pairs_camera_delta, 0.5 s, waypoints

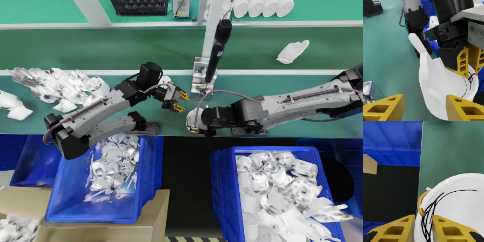R 73 34 563, -54 24 80, -5 -96 26, 14. L 13 -75 531, 91 35 23, -33 94 -13, 38. Camera 692, -3 -28 -96

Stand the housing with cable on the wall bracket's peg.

R: position x=+1 y=+1 z=-1 rotation rx=+0.2 ry=-0.1 rz=+0.2 grip=-14 | L: position x=+28 y=+12 z=+4 rotation rx=+0.6 ry=+1.2 rz=-0.4
